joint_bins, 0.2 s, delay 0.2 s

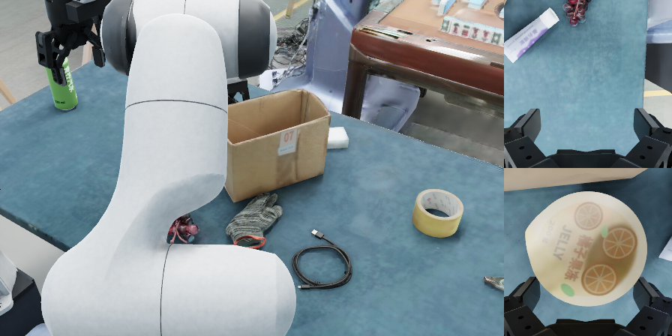R joints 33 48 1 -82 -1 130 116, 607 145 47, 0 0 -100, -79 61 0, 85. L joints 0 -40 -1 -154 -1 112 45, 322 244 293, -4 0 -100, -100 1 4, 85. Camera -240 -511 796, 64 43 -64, 55 -83 0

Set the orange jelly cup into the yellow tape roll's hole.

128 129 128 129 128 128 128 180 128 128 128 128 128 128 128 255
